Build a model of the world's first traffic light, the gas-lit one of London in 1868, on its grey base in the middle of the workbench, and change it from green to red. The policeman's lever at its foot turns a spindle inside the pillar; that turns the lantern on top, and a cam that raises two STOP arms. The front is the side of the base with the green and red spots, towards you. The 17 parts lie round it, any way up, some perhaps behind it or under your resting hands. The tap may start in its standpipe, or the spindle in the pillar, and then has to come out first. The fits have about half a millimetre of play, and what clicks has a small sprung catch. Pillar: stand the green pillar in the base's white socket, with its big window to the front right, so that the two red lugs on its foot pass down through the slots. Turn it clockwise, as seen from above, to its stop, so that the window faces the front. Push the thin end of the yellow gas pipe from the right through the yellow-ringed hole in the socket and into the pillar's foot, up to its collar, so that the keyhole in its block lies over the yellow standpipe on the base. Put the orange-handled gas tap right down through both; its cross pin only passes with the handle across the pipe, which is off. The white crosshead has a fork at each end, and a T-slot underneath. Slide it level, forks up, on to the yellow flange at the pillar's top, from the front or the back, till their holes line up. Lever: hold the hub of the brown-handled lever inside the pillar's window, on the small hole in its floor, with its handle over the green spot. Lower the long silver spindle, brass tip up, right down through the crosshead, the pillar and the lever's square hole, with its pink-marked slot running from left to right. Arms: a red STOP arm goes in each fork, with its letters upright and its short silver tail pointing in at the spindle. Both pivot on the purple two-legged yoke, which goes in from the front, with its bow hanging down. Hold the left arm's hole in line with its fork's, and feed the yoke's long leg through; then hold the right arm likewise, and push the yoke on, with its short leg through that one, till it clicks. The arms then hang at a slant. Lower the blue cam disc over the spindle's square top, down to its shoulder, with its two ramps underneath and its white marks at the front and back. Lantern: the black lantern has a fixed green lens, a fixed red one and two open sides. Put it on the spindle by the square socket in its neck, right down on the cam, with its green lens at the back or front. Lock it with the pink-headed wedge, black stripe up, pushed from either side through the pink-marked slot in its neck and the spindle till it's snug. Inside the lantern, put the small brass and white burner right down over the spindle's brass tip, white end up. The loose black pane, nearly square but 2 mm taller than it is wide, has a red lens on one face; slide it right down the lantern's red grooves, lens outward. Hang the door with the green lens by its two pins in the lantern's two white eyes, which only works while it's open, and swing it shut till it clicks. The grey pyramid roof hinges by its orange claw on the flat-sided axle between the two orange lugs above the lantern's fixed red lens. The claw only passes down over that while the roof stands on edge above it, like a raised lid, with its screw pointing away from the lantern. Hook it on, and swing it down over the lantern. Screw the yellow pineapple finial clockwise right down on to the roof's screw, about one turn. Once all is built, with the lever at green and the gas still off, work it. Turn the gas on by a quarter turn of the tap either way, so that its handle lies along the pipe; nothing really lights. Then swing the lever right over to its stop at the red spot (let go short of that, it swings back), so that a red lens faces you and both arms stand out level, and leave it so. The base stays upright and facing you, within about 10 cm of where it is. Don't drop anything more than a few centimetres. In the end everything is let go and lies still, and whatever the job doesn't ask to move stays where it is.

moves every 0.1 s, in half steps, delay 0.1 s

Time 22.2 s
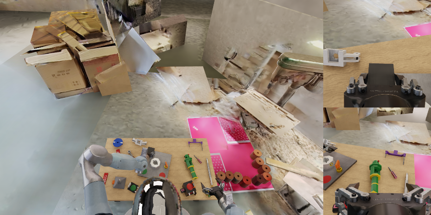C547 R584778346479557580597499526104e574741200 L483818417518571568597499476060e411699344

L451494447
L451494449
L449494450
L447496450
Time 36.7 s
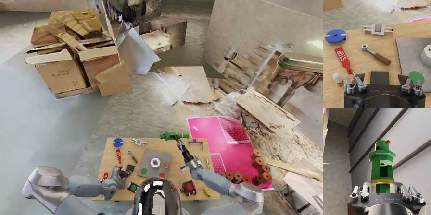C547 R528733404446443562512422439050e623727305 L442806376517571568597500476076e372684308

R461498484524488474490e495500509
R463500486524488476490
R459500485524486474490
R459500485522486474490
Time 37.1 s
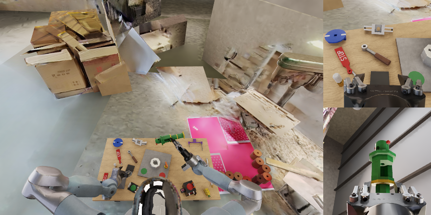C547 R519733400429446545505432427050e622726308 L442806376517571568597500476076e372684308

R459502485522488474490
R459504485522488474490
R463508486522486474490
R464510488522486472490
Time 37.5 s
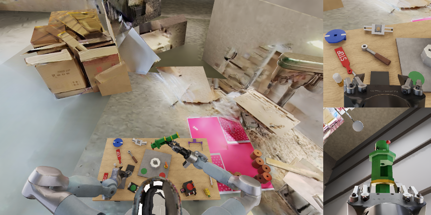C547 R510735396416455529500445417050e621722312 L442806376517571568597500476076e372684308

R468518491521488470490
R470524493520490472490e494488515
R473532494519490470490e492492515
R475534496519490470490
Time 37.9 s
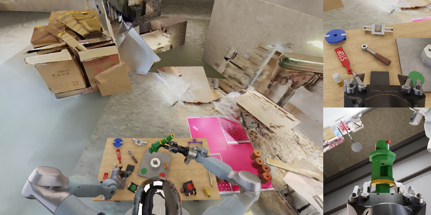C547 R503741393405472515498458409050e620718317 L442806376517571568597500476076e372684308

R480538501517490471490
R482548499517490469490
R484554501517492469490
R484554503517492469490
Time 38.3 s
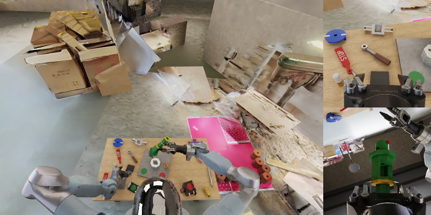C547 R499751391400494505497471404050e618715320 L442806376517571568597500476076e372684308

R484560503515490467490
R487558504515492469490
R487558504517492469490
R486560500517492467490
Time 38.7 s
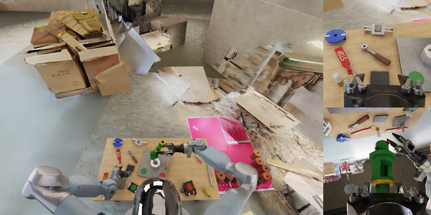C547 R496765391402518499498483401050e616711325 L442806376517571568597500476076e372684308

R484556501517492469490e485492519
R484554499515490471490e483496517
R486526500508494485490
R488520502506496489490
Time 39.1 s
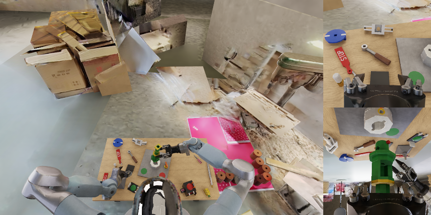C547 R494778391408539496502494400050e613709329 L442806376517571568597500476076e372684308

R492534503508496485490
R490532500508496485490
R492522503506498489490
R494516501503498495490
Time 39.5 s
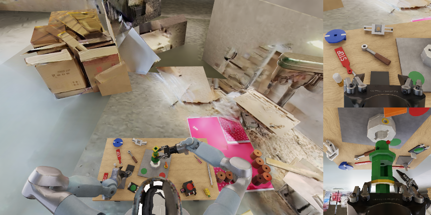C547 R493784391413549496504499400050e611709331 L442806376517571568597500476076e372684308

R496514499
R500514502
R498514500
R496512501
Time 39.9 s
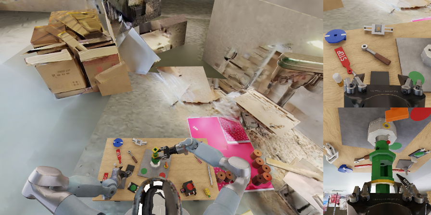C547 R492787391413550496504499400050e609709332 L442806376517571568597500476076e372684308

R498512500
R498512502502500498490
R498506502
hold
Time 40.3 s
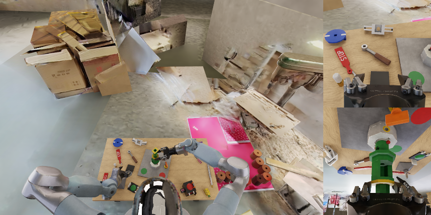C547 R492790391414551496505500400050e609710332 L442806376517571568597500476076e372684308

R498496502
R498498502
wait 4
R498498498
hold
R497500496500500502490
hold
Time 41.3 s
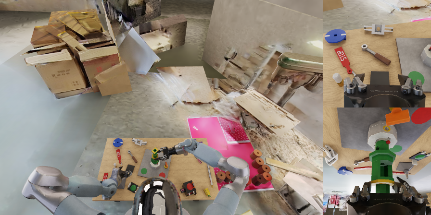C547 R492790391414551496505500400050e609710332 L442806376517571568597500476076e372684308

R502504498
R502506500
R502508500
R500508500
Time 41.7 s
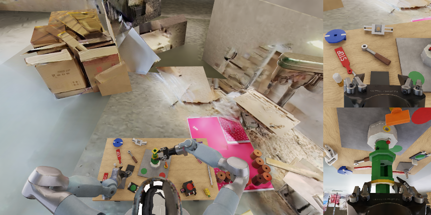C547 R492790391413550496505500400050e609711332 L442806376517571568597500476076e372684308

R500510500
R500514500
R502518500
R500500500
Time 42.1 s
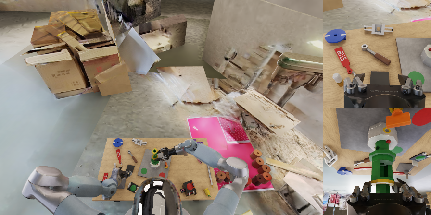C547 R492792391413550496505501400050e608711332 L442806376517571568597500476076e372684308

R500500500
hold
hold
hold
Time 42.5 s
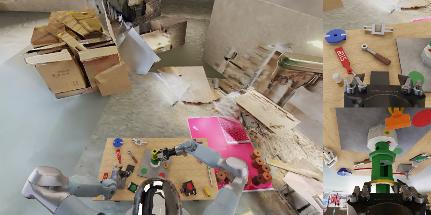C547 R492793391414550496504500400050e608712332 L442806376517571568597500476076e372684308

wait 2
R500500500500502502490
hold
R502498500501502504490
R500500500
R500506500
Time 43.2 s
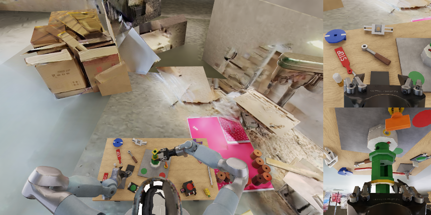C547 R492793391413549497504501400050e608712332 L442806376517571568597500476076e372684308

R500512500
R500514500
R500514500
R500514500
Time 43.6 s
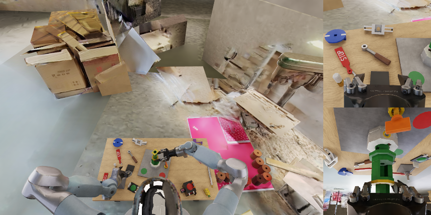C547 R492795391412548498503501400050e608713332 L442806376517571568597500476076e372684308

R500516500
R500516500
R500516502
R500518502
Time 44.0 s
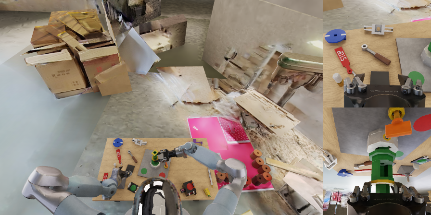C547 R492797391412548497504501400050e607715332 L442806376517571568597500476076e372684308

R500500500
R500500500500500500490
hold
hold
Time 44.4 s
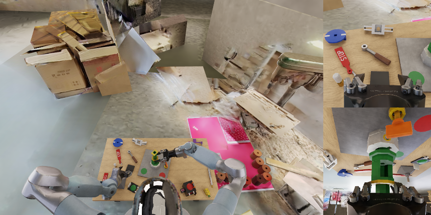C547 R492797391412548497504501400050e607715332 L442806376517571568597500476076e372684308

hold
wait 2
R500498500500502502490
hold
R500498500499502504490
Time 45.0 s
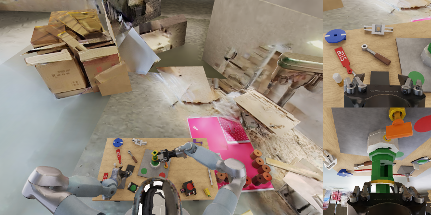C547 R492797391412547498503501400050e607715332 L442806376517571568597500476076e372684308

R500502500
R500508500
R498512500
R500516500
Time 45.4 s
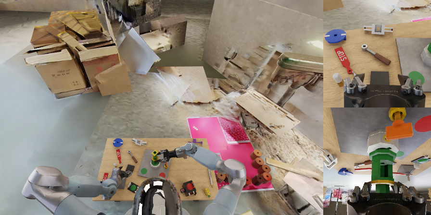C547 R492797391411545498503501400050e607716332 L442806376517571568597500476076e372684308

R500520500
R502522500
R500500500500500500490
hold
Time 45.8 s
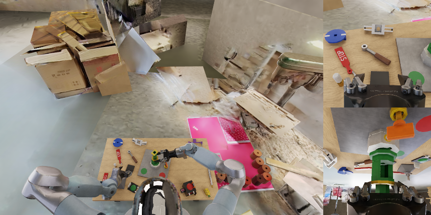C547 R492798391410544498504502400050e606717332 L442806376517571568597500476076e372684308

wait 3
R502502500500500502490
hold
R502502498
hold
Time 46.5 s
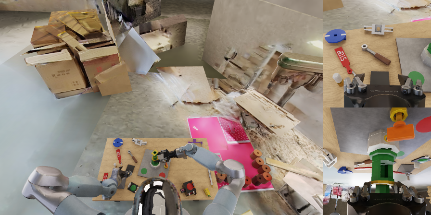C547 R492798391410543498504502400050e606717332 L442806376517571568597500476076e372684308

R502498498500502502490
hold
hold
R500504498
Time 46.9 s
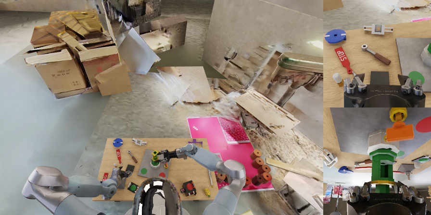C547 R492798391410543498503502400050e607717331 L442806376517571568597500476076e372684308

R500508498
R500514498
R500518500
R502520500
R502520498
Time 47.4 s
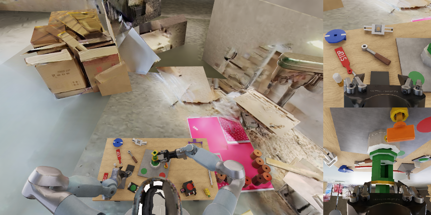C547 R492798391409541498503503400050e606718331 L442806376517571568597500476076e372684308

R504520497
R504518497
R502518498
R502520498
R504520497
R504518497
R504518497
R504518497500502498490
R504518497
R504518497
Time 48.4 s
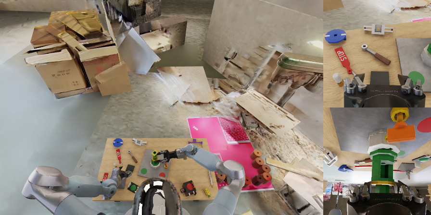C547 R492798391409540498503503400050e606718331 L442806376517571568597500476076e372684308

R504518497500502498490
R504518497
R506518497
R506518497500502500490
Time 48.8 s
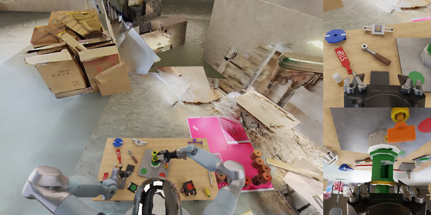C547 R492798391408540499503504400050e606719331 L442806376517571568597500476076e372684308

R506516497
R506522497
R506528497
R506532497
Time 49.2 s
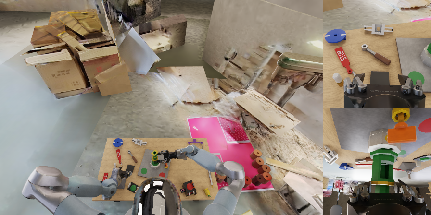C547 R492798391408538499503505400051e606719331 L442806376517571568597500476076e372684308

R506536497497502494490
R506534497497502494490
R507534495497502494490
R500500500500500500490
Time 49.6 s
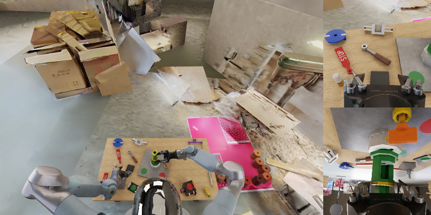C547 R491798391407537499503505400051e606720331 L442806376517571568597500476076e372684308

R500500500
R502502500
hold
R504496497500502502490
R506490497
R504492497
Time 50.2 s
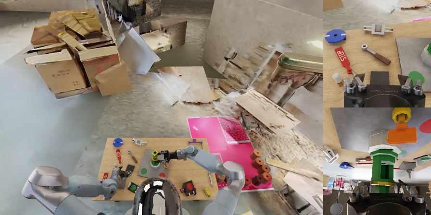C547 R492798391407537500502506400051e606720330 L442806376517571568597500476076e372684308

R500494500
R498494500
R498494500
R498494500
R498494500
R498494500
R498494500
R498496500
R498498500500500498490
R498498500497500496490
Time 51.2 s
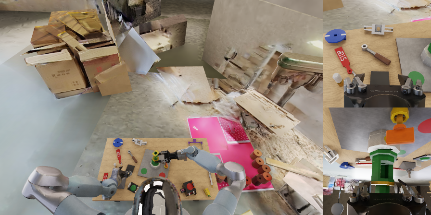C547 R492798391407537500502505400050e607720330 L442806376517571568597500476076e372684308

R498500500497502496490
hold
hold
hold
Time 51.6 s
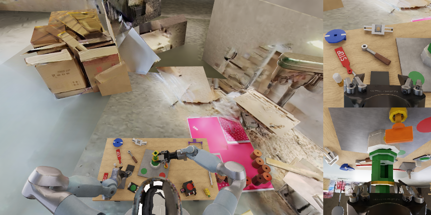C547 R492798391408539501501504400050e607719330 L442806376517571568597500476076e372684308

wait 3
R500506500
R500510500
R500516500
R500500500
R500500500500500500490
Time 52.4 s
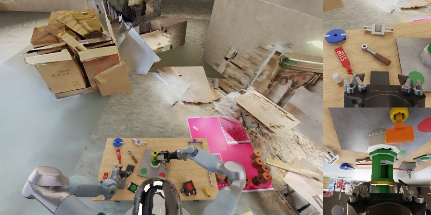C547 R492798391408538501501504400051e607719330 L442806376517571568597500476076e372684308

hold
hold
hold
hold
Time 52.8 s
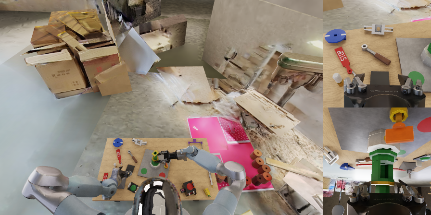C547 R492798391408538501501505400051e607719330 L442806376517571568597500476076e372684308

hold
hold
R500500502
hold
R498500502498500500490
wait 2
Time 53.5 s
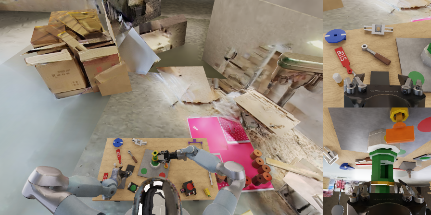C547 R492798391407538500502504400051e607719330 L442806376517571568597500476076e372684308

R500500502498502498490
R500506502
R500510500
R500514500
